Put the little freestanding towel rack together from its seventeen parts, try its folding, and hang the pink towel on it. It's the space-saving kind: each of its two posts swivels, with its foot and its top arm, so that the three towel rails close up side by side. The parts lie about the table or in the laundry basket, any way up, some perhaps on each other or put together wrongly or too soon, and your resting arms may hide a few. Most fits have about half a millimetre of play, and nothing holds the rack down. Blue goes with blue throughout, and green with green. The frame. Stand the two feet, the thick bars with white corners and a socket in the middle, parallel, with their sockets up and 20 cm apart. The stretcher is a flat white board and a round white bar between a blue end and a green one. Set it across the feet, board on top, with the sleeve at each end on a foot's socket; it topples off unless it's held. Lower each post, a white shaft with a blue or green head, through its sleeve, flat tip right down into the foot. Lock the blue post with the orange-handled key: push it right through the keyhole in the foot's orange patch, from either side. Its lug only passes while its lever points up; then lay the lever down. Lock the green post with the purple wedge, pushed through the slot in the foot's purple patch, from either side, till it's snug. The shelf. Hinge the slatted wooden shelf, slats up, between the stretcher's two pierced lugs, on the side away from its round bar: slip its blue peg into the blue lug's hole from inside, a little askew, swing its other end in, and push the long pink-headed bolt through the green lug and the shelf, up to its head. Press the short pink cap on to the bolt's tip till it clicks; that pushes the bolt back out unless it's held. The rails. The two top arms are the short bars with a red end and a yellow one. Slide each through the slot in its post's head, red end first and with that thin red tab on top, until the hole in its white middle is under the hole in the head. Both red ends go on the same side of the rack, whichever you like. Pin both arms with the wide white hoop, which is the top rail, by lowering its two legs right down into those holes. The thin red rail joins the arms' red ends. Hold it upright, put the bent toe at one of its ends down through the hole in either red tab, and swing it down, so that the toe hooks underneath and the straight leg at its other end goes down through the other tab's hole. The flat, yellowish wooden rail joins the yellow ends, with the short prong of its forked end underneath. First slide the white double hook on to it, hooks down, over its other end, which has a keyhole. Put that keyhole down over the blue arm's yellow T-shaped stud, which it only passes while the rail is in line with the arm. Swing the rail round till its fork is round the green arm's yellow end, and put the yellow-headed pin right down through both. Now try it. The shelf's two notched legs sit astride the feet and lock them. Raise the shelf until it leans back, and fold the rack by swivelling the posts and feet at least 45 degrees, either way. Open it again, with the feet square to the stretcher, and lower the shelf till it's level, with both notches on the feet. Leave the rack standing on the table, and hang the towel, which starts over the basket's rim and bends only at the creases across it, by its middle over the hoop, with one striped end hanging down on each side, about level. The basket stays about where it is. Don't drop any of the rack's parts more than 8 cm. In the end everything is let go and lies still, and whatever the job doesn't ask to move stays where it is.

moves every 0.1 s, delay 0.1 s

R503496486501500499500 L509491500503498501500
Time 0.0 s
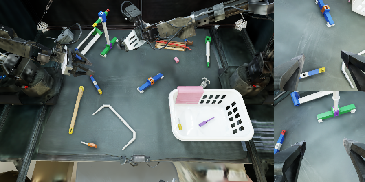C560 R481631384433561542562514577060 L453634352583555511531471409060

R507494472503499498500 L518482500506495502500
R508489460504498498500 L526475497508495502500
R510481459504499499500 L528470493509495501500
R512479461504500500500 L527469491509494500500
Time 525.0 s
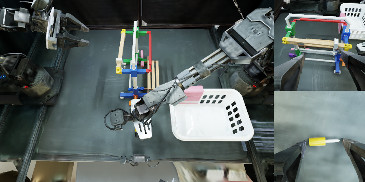C560 R496668299477597495479500598059 L458596356593535512514497401059

R498499500
R498498499
R498498499
hold
hold
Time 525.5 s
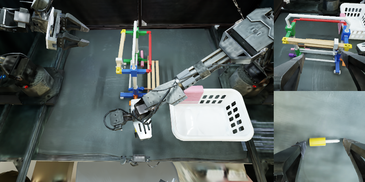C560 R496668299477597495479500598059 L458596356593535512514497401059

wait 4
R503488500
R506476501
R506464503499500502500
R508461504498500503500
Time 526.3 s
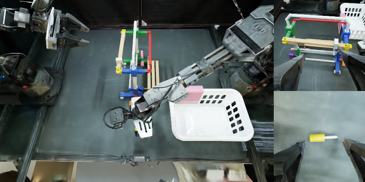C560 R496662299476597495479500598059 L458596356593535512514497401059

R508471505
R508474509498501503500 L506504494502503504486
R508472513496501505500 L511508488504506508486
R507467516495501506500 L515509484506508511492
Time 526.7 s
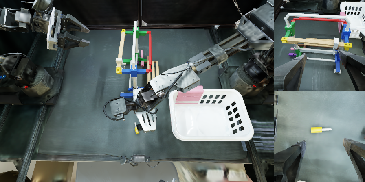C560 R497649301471595492479502598059 L459597355592538511512499401050

R507466517495501507500 L515508482506509511500
R508468517495501508500 L515508480506509510500
R509470515495500508500 L514508481506509510500
R510470518495501509500 L513508479506510510500
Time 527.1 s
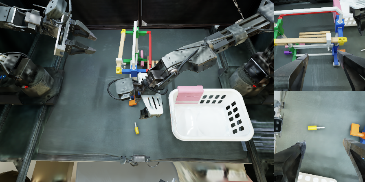C560 R499635306461591485479507598059 L464601350587550505502507400046

R512472519495501509500 L513508479506510509500
R512474521496502509500 L513508478505510509500
R513477523496502509500 L513507478506511509500
R514479524496503509500 L513507479506511509500
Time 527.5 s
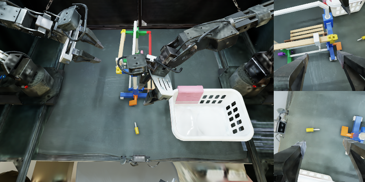C560 R502621313448583480479510597059 L469606343580560499488515402046

R514481525496503509500 L513505479505510508500
R516483526497503509500 L513505478505510508500
R517486527498504509500 L512505478506511508500
R517487528498504510500 L513505478506511508500
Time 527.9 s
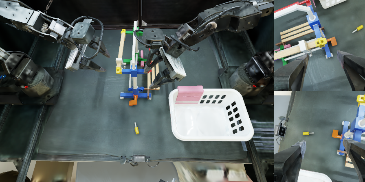C560 R507610322436574479480511597059 L474610337571570495474520406046

R517490529499505510500 L513505479506511508500
R518493531499506509500 L513505479505511508500
R519495530499506509500 L513504479505511507500
R520498531500507509500 L513505478505511507500
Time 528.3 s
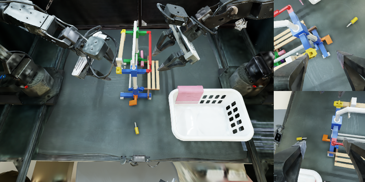C560 R513601333424562482483509598059 L478614330562578492459523412046

R521500531501508509500 L513506478506511508500
R520502529501508508500 L512506479506511508500
R520504530501509508500 L513507479506511508500
R522506531502509508500 L514507477505512507500
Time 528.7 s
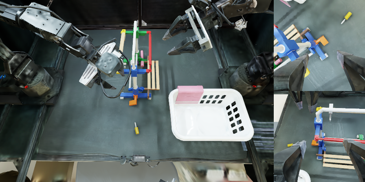C560 R521595344413549490491505599059 L483619324551586491445525421046

R520509527502509507500 L512506479505511506500
R521511527502510506500 L511507478505511507500
R522512528502511507500 L512509477506513508500
R519513525502509505500 L510506480504511507500
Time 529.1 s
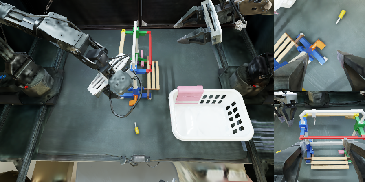C560 R530591354407536501501499600059 L488625317540591492431524431046

R509515516500506501500 L510510477505512508500
R501517507498503497500 L512513474506515509500
R496518502498501495500 L512518471506517510500
R495519501498500495500 L511519471505517511500
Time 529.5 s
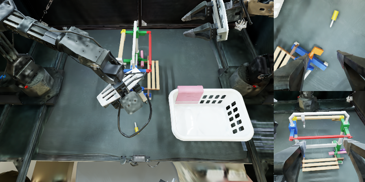C560 R535590359405529509508497600059 L493633311526596494418519446046

R495519501497500495500 L506508480503511506500
R495519501497500495500 L504507482502510506500
R496515501498500496500 L504507482502511505500
R497509501 L503510481503511506500
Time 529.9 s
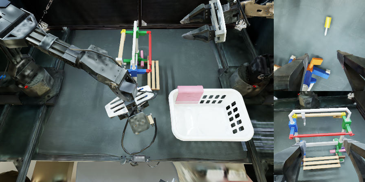C560 R534593359405531508508498600059 L496642304514599497409511460046

R499505501 L502500485501507503500
R499502501 L501497488500506502500
L500497489500506502500
L500497489500506502500
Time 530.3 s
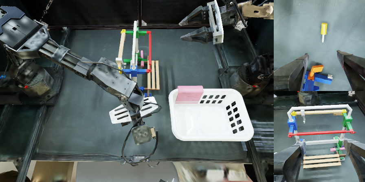C560 R533595359406533508508499600059 L497647301507600499405506468046

L499496488499506502500
L499494490499505501500
L500493491500504501500
L500492491500504500500
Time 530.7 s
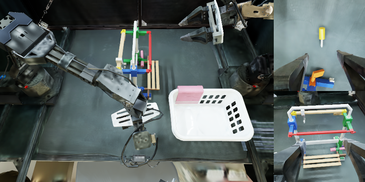C560 R533595359406533508508499600059 L497651299502600500403502474046

L500493490499504500500
L500491491499504500500
L500488493
L499486494
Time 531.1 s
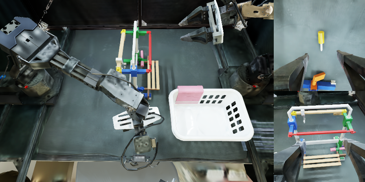C560 R533595359406533508508499600059 L497653297499600501403500478046

L500485495498501498500
L499486495
L500486495498501498500
L500486495498501497500
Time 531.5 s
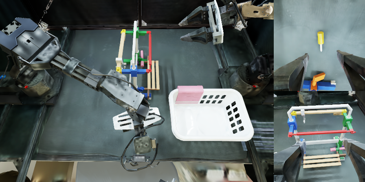C560 R533595359406533508508499600059 L497653297499600501402499478046

L500487497499500497500
L500490499
L500495500
L500498501
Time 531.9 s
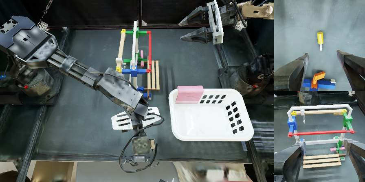C560 R533595359406533508508499600059 L497650296501600500402501479046

hold
hold
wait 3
L500515500500500501489
L500527500500500501489
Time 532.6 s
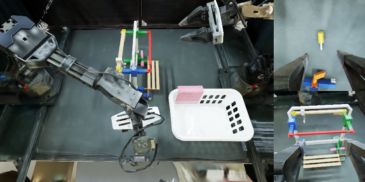C560 R533595359406533508508499600059 L497650296501600500402501479044

L499533500500500501494
L498536501
L498534501
L498529501
